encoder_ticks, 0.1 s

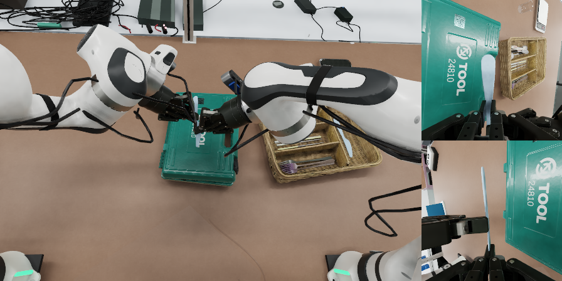R joints 52 5 -5 -131 77 149 -16, 369 -3 237, -1 70 -71, 1 -71 -70, 2. L joints 119 -10 -165 -121 -71 148 9, 411 13 240, 3 -71 -71, 7 -71 71, 12. Camera -2 2 903, 45 -5 -89, 0 -100 6
2636,2099,1994,563,2928,3738,1866,2,3399,1931,166,668,1242,3734,2150,12

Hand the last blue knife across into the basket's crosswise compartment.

2634,2098,1993,561,2926,3736,1865,0,3399,1931,166,668,1242,3734,2150,3
